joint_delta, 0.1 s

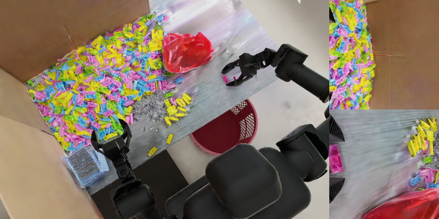R joints -7 -68 23 -89 -27 3 59, 414 -341 15, 21 67 -71, 95 -31 0, 56. L joints 3 7 9 -157 16 78 -3, 471 227 232, 94 -14 -30, -14 -99 2, 94. Camera 147 167 1326, 22 -14 -97, -54 -84 -1

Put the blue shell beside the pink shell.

R504490496487490507497501
